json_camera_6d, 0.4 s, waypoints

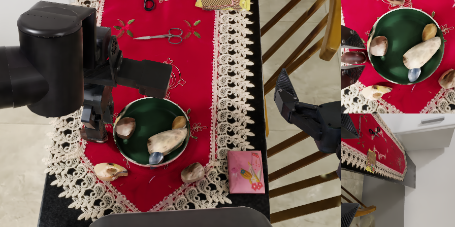R 223 -78 822, -15 -70 70, 99 -13 8, 103. L -123 25 955, 1 51 86, -21 84 -49, 30. Camera 879, -1 -50 -87
{"right": {"position": [0.223, -0.078, 0.822], "rotation": [-0.032, -0.704, -0.710, 0.989, -0.127, 0.081], "gripper": 0.103}, "left": {"position": [-0.123, 0.025, 0.955], "rotation": [0.978, 0.174, -0.113, -0.208, 0.844, -0.494], "gripper": 0.030}}

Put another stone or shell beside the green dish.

{"right": {"position": [0.223, -0.078, 0.822], "rotation": [-0.032, -0.704, -0.710, 0.989, -0.127, 0.081], "gripper": 0.103}, "left": {"position": [-0.078, 0.008, 0.947], "rotation": [0.981, 0.160, -0.106, -0.191, 0.853, -0.485], "gripper": 0.043}}
